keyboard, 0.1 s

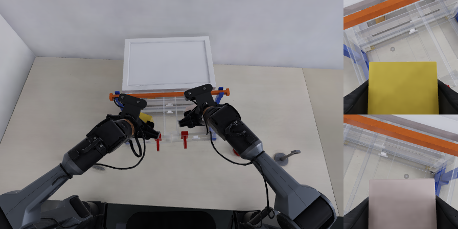R 86 673 310, -17 86 48, 94 -1 35, 60. L -100 657 269, 17 85 49, 94 1 -35, 60. Camera 937, 0 91 41, 100 0 0

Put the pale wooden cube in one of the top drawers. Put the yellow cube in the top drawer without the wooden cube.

R> f12 w1 k1 e1 l1 x41 L> d1 f7 w12 k1 q1 x40
